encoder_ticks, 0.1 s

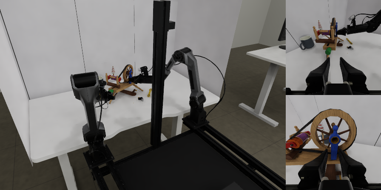R joints 22 109 -46 -19 -49 18, 439 -82 114, 80 57 -19, 54 -82 -17, 30. L joints -11 73 -20 61 -41 -36, 280 138 126, 63 -68 -38, -74 -68 -1, 29. Camera -711 420 705, 77 -40 -50, -46 -89 0
2298,3289,1522,1837,1485,2257,30,1922,2874,1823,2744,1581,1644,29

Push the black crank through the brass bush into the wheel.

2297,3284,1528,1836,1485,2257,31,1922,2874,1823,2744,1581,1644,30
